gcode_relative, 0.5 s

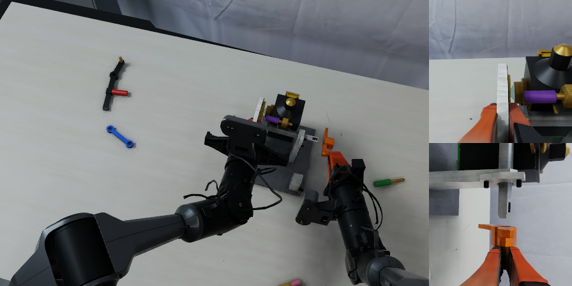R 443 -189 122, 92 30 -25, 27 -2 96, 7. L 464 -14 150, 93 -4 -36, -4 -100 -1, 9. Camera 68 -32 895, 41 10 -91, 25 -97 0

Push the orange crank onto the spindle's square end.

T1 G91 G1 X0.0 Y0.0 Z0.0 A0.0 B0.0 C0.0 S0.0
T2 G91 G1 X0.0 Y-0.3 Z-0.1 A0.0 B-0.2 C0.0 S5.7
